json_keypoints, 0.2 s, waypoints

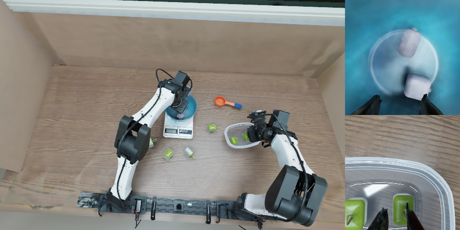R 343 -316 102, 48 15 -86, 28 -96 -1, 16. L 446 32 114, 24 -14 -96, -50 -87 0, 35. Camera -18 32 928, 46 3 -89, 5 -100 0
{"right": {"points": [285.3, -333.8, 205.6, 338.2, -299.1, 102.1, 348.2, -333.6, 101.8]}, "left": {"points": [417.7, 48.2, 229.4, 432.6, 8.3, 114.0, 459.9, 55.5, 114.0]}}

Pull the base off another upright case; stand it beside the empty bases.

{"right": {"points": [287.6, -318.3, 241.5, 340.0, -275.0, 140.9, 356.7, -307.6, 142.2]}, "left": {"points": [418.8, 49.5, 271.1, 431.2, 10.1, 155.1, 458.6, 57.5, 154.9]}}
